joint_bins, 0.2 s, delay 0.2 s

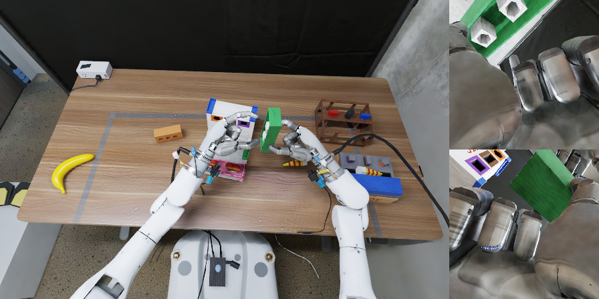R joints -57 -14 9 -85 9 31 45, 515 -137 234, 3 98 -18, -100 1 -7, 52, tips -68 -135 231, -66 -199 232, -28 -145 132, -7 -147 129, 13 -153 122. L joints 49 19 33 -88 -5 -29 3, 514 -86 279, -1 -100 1, 100 -1 7, 67, tips -75 130 220, -77 210 220, -33 152 123, -12 153 120, 8 159 113. Camera 157 1 848, 46 0 -89, 1 -100 0

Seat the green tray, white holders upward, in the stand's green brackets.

128 128 128 128 128 128 128 101 128 128 128 128 128 128 128 128 128 128 128 128 128 128 128 126 122 132 131 133 130 132 184 128 128 128 128 128 128 128 128 128 128 128 128 128 128 128
